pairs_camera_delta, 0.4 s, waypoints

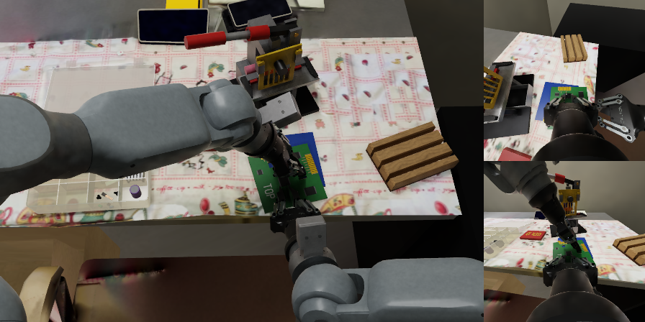R 86 57 945, -11 -49 86, 99 -9 7, 16. L 117 16 960, 49 30 82, 25 85 -46, 19. Camera 876, 0 -47 -88

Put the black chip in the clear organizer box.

R: position x=+5 y=+9 z=+7 rotation rx=-1.5 ry=+0.9 rz=-0.1 grip=-1 | L: position x=+0 y=-7 z=-13 rotation rx=+0.0 ry=+0.0 rz=-0.1 grip=-19
